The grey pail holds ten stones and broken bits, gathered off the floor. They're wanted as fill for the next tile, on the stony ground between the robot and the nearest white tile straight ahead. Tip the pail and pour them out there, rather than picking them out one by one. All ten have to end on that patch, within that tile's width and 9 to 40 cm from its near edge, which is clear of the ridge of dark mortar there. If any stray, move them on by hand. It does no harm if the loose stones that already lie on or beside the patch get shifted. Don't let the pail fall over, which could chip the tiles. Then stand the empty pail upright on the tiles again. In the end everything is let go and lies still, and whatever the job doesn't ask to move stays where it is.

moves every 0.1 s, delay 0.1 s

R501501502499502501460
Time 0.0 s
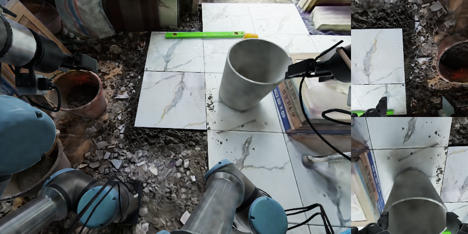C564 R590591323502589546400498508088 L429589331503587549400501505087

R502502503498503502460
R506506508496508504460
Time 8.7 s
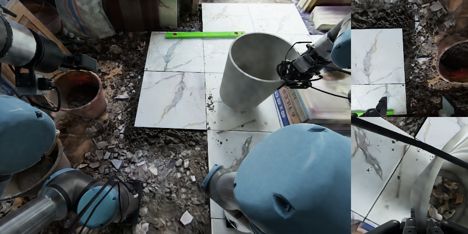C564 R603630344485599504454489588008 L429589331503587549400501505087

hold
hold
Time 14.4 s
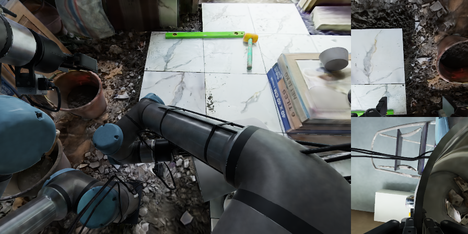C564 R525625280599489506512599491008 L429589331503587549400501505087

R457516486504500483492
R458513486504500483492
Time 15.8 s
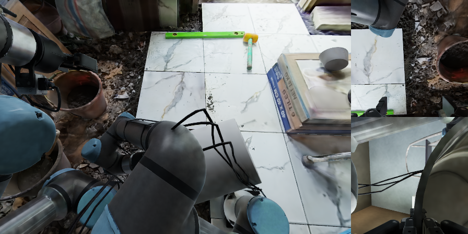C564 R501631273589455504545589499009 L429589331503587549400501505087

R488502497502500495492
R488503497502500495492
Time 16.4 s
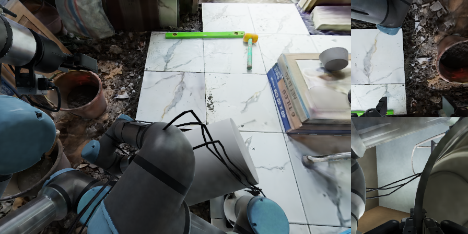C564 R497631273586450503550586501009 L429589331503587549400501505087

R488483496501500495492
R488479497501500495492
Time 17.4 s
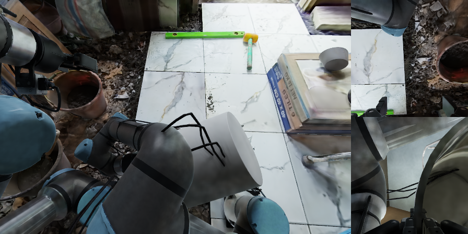C564 R492621271582443503557582502009 L429589331503587549400501505087

R499496499
R500498499
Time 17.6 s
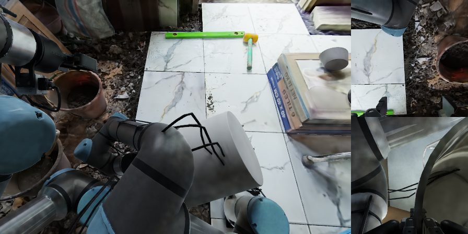C564 R492620271582443503557582502009 L429589331503587549400501505087

hold
hold
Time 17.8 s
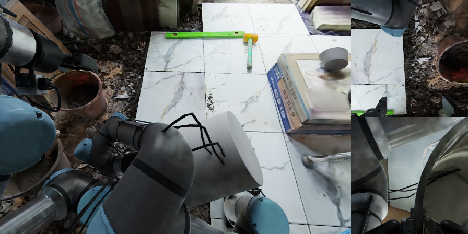C564 R492620271582443502557582502009 L429589331503587549400501505087

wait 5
R504498501500500502492
R509497502499500504492
R523492506498500511492
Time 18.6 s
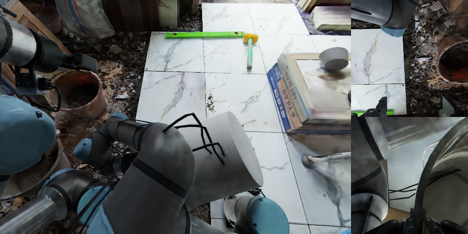C564 R492620271582444502556583502009 L429589331503587549400501505087

R537489509496500516492
R557487514494500524492
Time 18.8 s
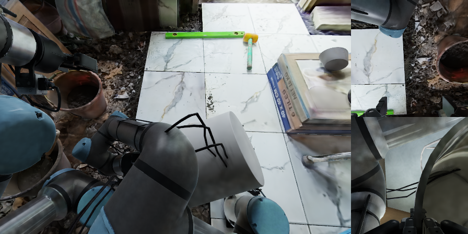C564 R495619272585447503553585501009 L429589331503587549400501505087

R573486518493500530492
R586490524492500536492
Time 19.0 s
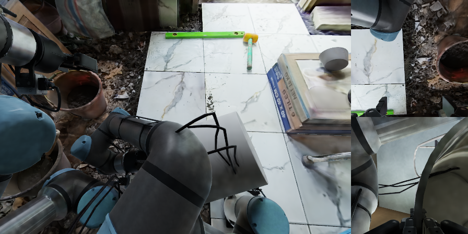C564 R502617273590457504543590499009 L429589331503587549400501505087

R594496528491500539492
R594498535491502541492
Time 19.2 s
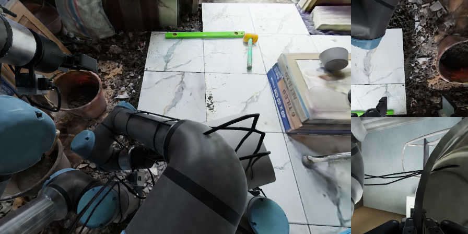C564 R513615276596472505528596496009 L429589331503587549400501505087

R592498541491504542492
R588493546492507542492
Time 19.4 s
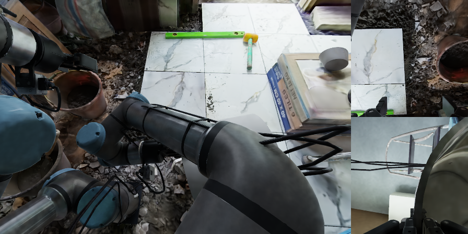C564 R525615281599489504511599491009 L429589331503587549400501505087

R583487550493509542492
R578481550495511541492
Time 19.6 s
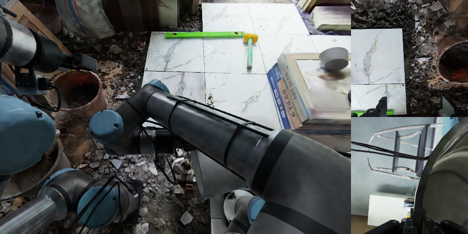C564 R535615286600508500492599487008 L429589331503587549400501505087

R574476550496513541492
R571473548498514540492
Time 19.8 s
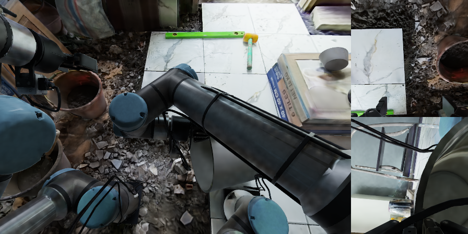C564 R544612292597525495474596486008 L429589331503587549400501505087

R570472545499515540493
R568476542502516540493
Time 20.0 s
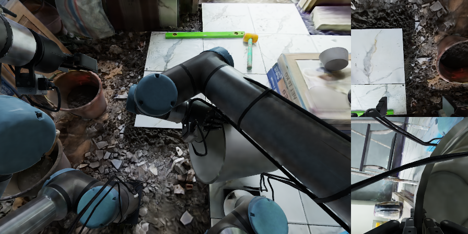C564 R553610298590541488458590487008 L429589331503587549400501505087

R567479539504517540493
R565486537506518539493
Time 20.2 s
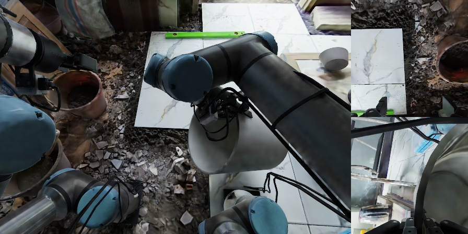C564 R561607303581556481442581491007 L429589331503587549400501505087

R564491535508519538493
R563499533510521537493
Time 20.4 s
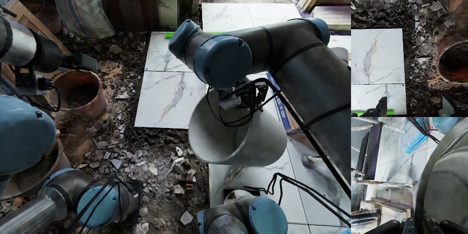C564 R568606307569569476429570498007 L429589331503587549400501505087

R562505532511522536493
R560513531513524535493
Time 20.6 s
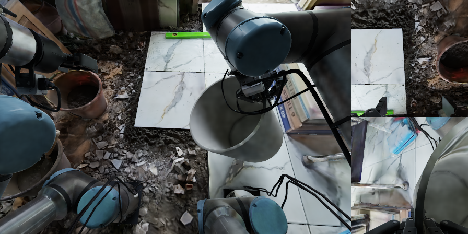C564 R575606311555579473419558507007 L429589331503587549400501505087

R558519530514525533493
R555526531515527531493
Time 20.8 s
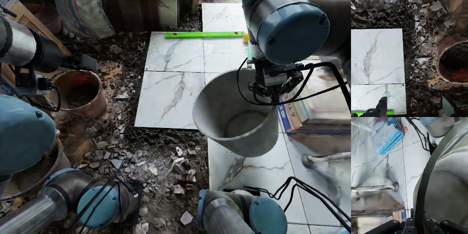C564 R582608314539588472413545519007 L429589331503587549400501505087

R552531531515529530493
R548536534515530528493
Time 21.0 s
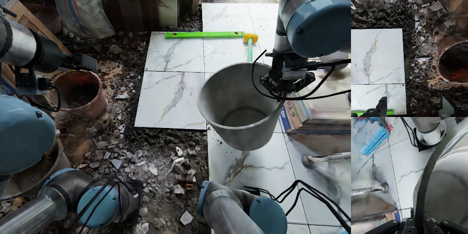C564 R589611318524593474411532531007 L429589331503587549400501505087

R545540536516532526493
R539542540516534523493
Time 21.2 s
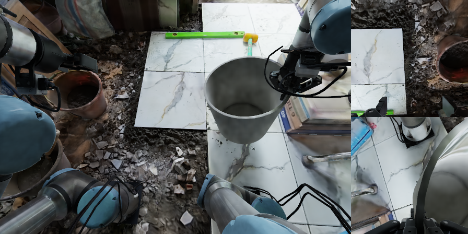C564 R594615322510597478412519544007 L429589331503587549400501505087

R535543544516535521493
R528543551515538517493
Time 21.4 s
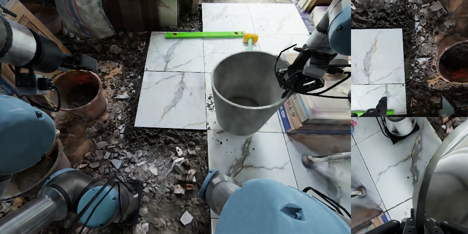C564 R598620327498599484418508557007 L429589331503587549400501505087

R523541557514539514493
R517542559511538510493
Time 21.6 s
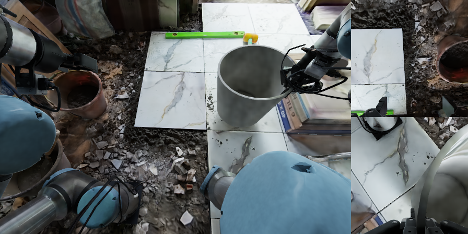C564 R602625333489599491428498570008 L429589331503587549400501505087

R512542560508536507493
R508542546505527504493
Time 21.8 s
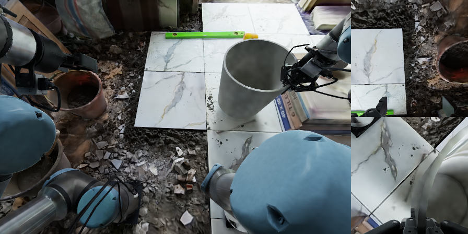C564 R603630340484599498441492580008 L429589331503587549400501505087

R505541533503519502493
R503535520502511501493
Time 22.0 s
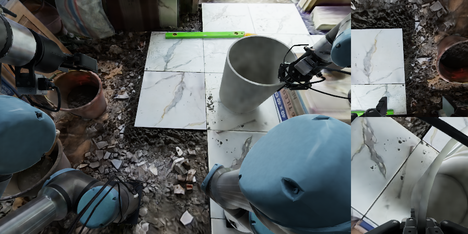C564 R604635346482598501450490586008 L429589331503587549400501505087

R501530511501506501493
R501523506
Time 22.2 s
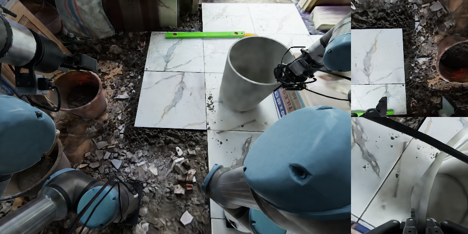C564 R605639348482598503454489588008 L429589331503587549400501505087

R500517503
R500512502
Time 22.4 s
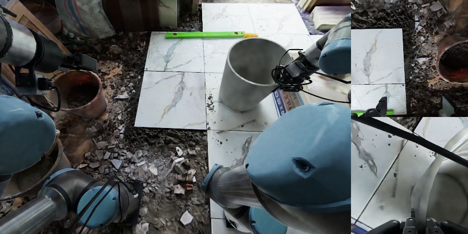C564 R605642348482598503455489588008 L429589331503587549400501505087

R501507501
R501505501
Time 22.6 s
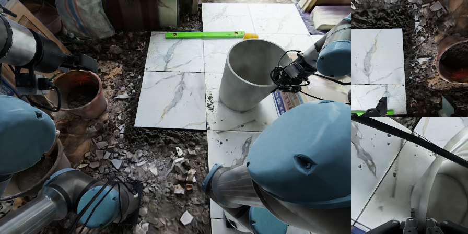C564 R605643348482598503455489589008 L429589331503587549400501505087

R501503501
R500503500
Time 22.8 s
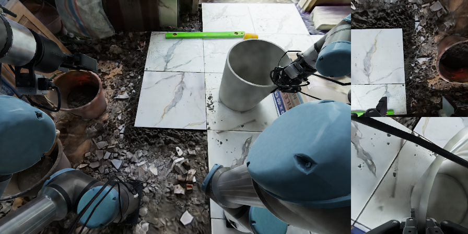C564 R605643348482598503455489589008 L429589331503587549400501505087

R500503500
R500503500
R500503500
R500503500500500500540
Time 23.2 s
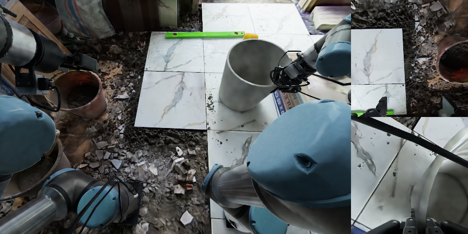C564 R605643348482598504455489589008 L429589331503587549400501505087

R500502500500500500540
R500502500500500500540
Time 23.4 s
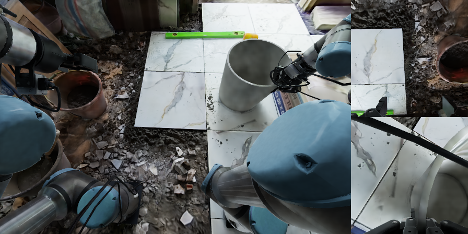C564 R605643348482598504455488589008 L429589331503587549400501505087

R500502500499500500540
R500501499499500500531
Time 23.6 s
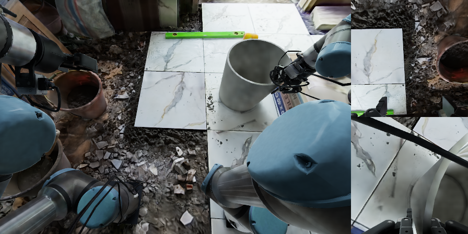C564 R605643349482598504455488589033 L429589331503587549400501505087

R500501499499500500517
R500496499
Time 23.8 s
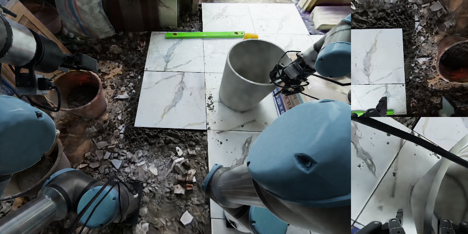C564 R605643348482598503455489589048 L429589331503587549400501505087

R501491499
R502475498
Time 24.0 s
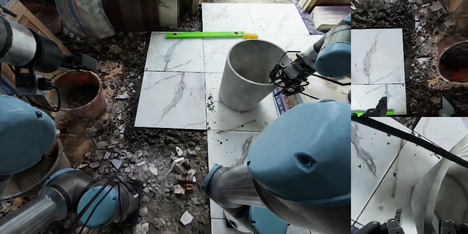C564 R605643348482598503455489589050 L429589331503587549400501505087

R502461497
R504443494
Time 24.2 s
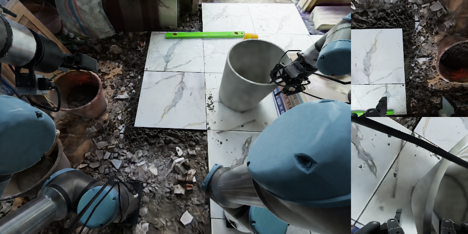C564 R605640348482598503455489589050 L429589331503587549400501505087

R505430491
R510430480
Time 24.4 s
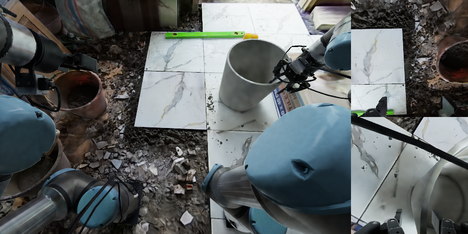C564 R605633347482598503455489589050 L429589331503587549400501505087

R515433470
R516450467
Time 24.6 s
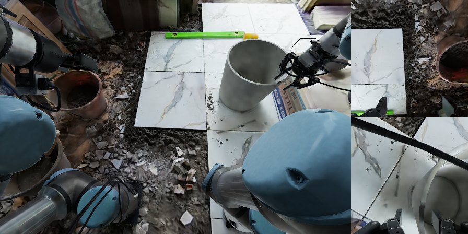C564 R606625345482598503455489589050 L429589331503587549400501505087

R516467467
R512481476
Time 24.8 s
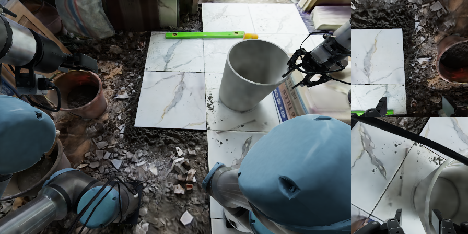C564 R609619341482598503455489589050 L429589331503587549400501505087

R508490484
R504495492
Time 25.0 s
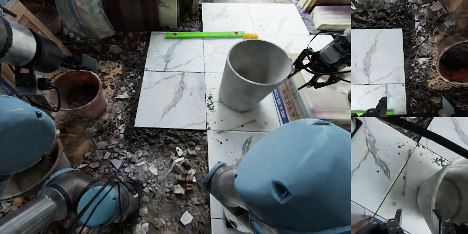C564 R610617338482598503455489589050 L429589331503587549400501505087

R502497496
R501498498
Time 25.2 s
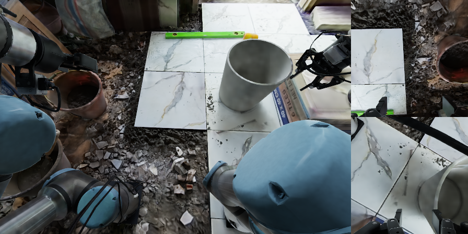C564 R610617337482598503455489589050 L429589331503587549400501505087

hold
hold
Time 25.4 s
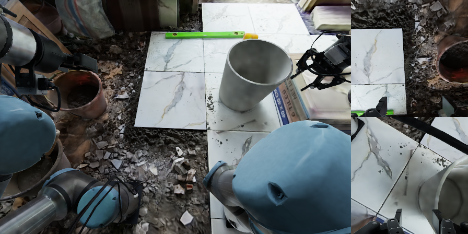C564 R611616337482598503455489589050 L429589331503587549400501505087

hold
hold
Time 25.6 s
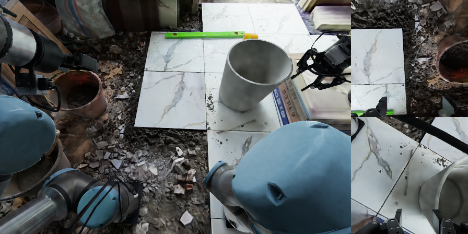C564 R611616337482598503455489589050 L429589331503587549400501505087

hold
hold
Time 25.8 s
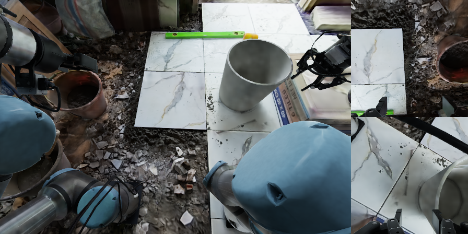C564 R611616337482598503455489589050 L429589331503587549400501505087

hold
hold
